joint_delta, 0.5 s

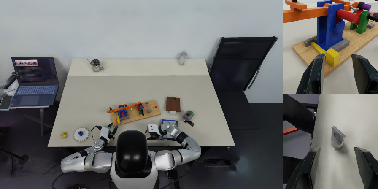R joints -33 -64 42 -14 29 16 55, 209 -76 52, -6 72 -69, 100 9 0, 44. L joints -5 72 -51 -18 -47 -30 18, 266 132 78, 87 -47 -18, -47 -88 0, 33. Camera -180 -18 1068, 57 -2 -82, 0 -100 2

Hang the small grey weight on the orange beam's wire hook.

R500529519505475516476502 L500500500500500500500501
